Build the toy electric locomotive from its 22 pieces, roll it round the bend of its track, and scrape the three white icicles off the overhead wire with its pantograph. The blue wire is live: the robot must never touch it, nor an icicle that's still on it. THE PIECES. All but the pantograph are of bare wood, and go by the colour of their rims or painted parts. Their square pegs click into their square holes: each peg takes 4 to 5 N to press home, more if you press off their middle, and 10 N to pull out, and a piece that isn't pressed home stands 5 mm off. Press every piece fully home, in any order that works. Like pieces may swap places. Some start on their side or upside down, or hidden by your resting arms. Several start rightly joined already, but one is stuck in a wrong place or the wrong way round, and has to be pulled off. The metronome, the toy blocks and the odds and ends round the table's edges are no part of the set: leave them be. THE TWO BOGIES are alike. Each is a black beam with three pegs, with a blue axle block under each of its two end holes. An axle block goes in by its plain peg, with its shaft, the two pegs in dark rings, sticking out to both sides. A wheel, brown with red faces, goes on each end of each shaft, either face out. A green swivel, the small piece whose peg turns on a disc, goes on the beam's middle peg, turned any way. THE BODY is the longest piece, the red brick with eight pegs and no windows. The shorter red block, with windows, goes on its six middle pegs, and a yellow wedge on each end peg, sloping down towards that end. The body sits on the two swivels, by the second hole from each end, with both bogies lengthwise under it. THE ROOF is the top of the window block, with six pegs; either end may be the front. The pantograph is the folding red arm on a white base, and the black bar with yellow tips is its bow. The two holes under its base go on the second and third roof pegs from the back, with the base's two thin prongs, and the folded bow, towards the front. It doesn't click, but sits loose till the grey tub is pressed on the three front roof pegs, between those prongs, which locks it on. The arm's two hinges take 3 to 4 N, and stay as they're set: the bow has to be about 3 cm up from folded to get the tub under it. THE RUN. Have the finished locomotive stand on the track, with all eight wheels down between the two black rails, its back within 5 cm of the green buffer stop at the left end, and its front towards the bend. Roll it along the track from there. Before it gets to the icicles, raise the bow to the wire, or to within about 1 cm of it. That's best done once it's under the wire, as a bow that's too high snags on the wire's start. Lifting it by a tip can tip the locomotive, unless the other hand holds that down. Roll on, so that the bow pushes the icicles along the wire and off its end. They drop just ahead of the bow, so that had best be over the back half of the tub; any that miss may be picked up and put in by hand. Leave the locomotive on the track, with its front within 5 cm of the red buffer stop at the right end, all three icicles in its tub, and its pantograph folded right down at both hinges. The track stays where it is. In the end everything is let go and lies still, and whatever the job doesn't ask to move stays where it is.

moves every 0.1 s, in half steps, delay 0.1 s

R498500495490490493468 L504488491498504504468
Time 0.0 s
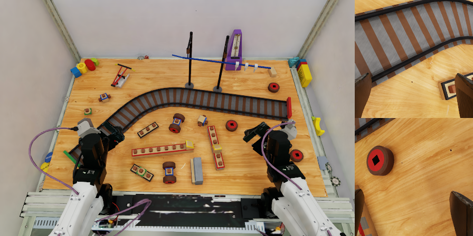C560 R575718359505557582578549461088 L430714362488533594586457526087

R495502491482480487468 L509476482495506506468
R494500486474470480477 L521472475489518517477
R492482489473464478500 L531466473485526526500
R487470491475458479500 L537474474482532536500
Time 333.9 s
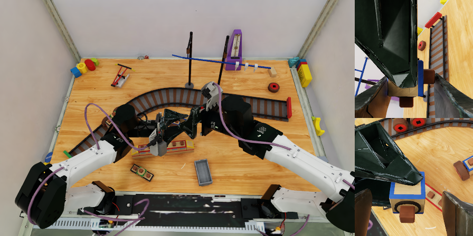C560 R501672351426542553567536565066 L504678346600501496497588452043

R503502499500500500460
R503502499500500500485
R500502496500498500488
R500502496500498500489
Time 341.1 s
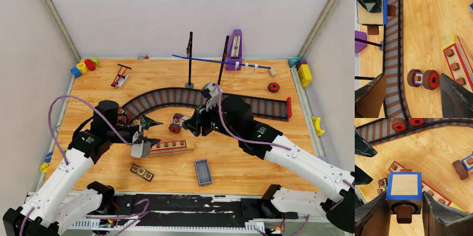C560 R501672351427542553567536565031 L482684339593535507480568430056

L459590457465490558500
L456590458466492559500
L455588460468492560500
L453586459470492561500
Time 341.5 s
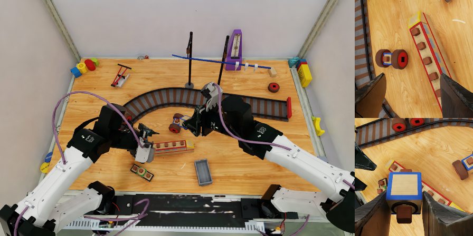C560 R501672351427542553567536565031 L477692334582557506469553421056

L453580459474494561500
L451576458474494561500
L450572462476494562500
L450570462479494561500
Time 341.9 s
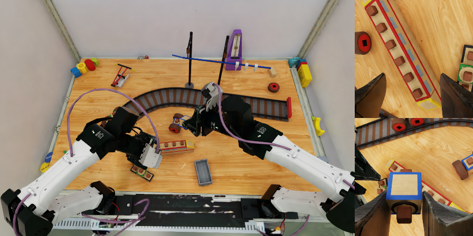C560 R501672351427542553567536565031 L472702329563577500457535417056

L450572462481496562500
L448574461483498563500
L448576461483498563500
L450576466486498556500
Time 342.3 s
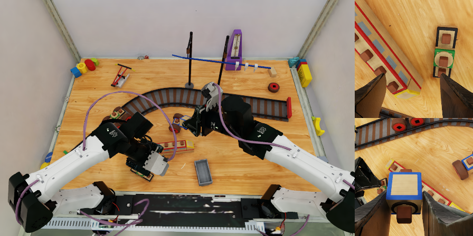C560 R501672351427542553567536565031 L468710325541591494448518416056

L452574470489498546500
L456568472489498537500
L461562474489498530500
L474552480491498522500
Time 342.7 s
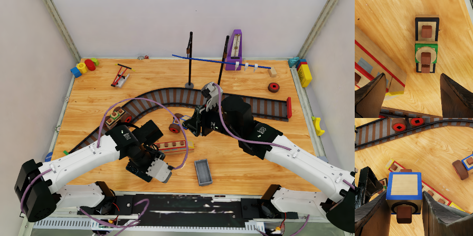C560 R501672351427542553567536565031 L464717322523597492445506417056

L479548483492498516500
L481544484491496513500
L482542482492498512500
L484542483492498512500
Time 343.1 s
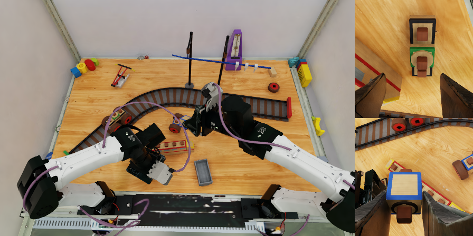C560 R501672351427542553567536565031 L463721322519598491445504416056

L482542482492498512500
L484536483491498509500
L483530480491498509500
L483524480491498509500
